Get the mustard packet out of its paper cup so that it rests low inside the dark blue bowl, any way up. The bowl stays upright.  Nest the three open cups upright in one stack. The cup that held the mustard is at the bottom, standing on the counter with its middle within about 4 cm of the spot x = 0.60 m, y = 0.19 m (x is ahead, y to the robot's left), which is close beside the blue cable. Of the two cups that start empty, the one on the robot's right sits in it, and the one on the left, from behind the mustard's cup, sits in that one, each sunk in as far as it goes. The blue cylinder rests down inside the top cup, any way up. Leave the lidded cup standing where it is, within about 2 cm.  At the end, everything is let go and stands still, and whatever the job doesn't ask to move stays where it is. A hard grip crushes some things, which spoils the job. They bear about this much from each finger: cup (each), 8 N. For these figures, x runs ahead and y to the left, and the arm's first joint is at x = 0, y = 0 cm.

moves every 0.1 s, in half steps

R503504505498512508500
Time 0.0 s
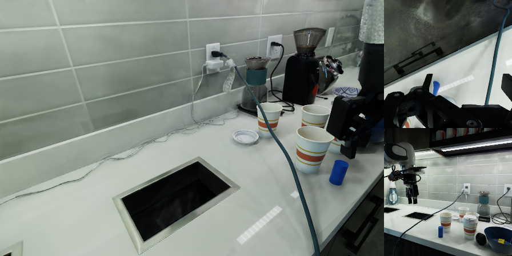C528 R570553318516599505402517488084e601452208

R506510513495524515500
R509514518493538523500
R511518526494544528500
R509518530493548530500
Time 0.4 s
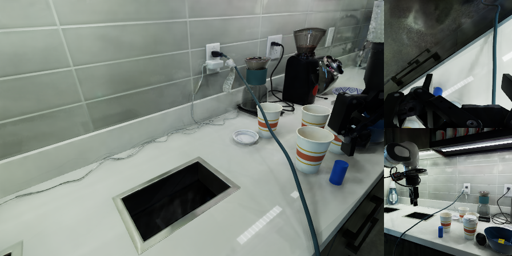C528 R572555320507600500400507504084e602451211

R506518532493548530500
R504516533493548530500
R504516533493548530500
R504514533494550532500
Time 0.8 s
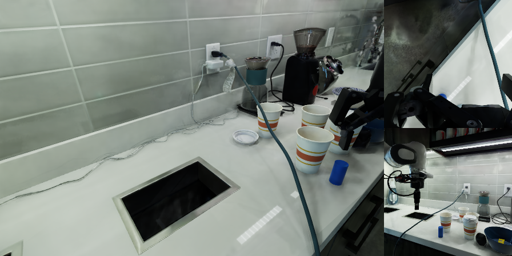C528 R573558323492600496404494526084e602451215

R504514533494550532500
R504514533493550530500
R506516532493550530500
R507516531493550530500
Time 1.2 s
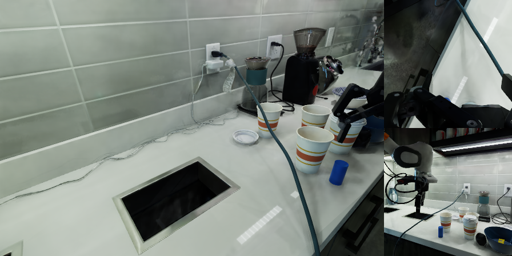C528 R575560327476597496415481549084e603450219

R509518530493550530500
R511518529492550529500
R511518529492550529500
R511518529492550529500
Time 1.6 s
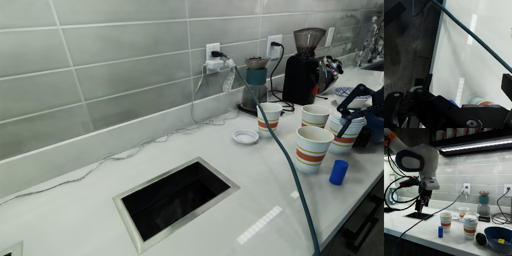C528 R576563331462592500432472568084e605450223

R511518529492550529500
R513518528492550529500
R513518528492550529500
R513518528492550529500
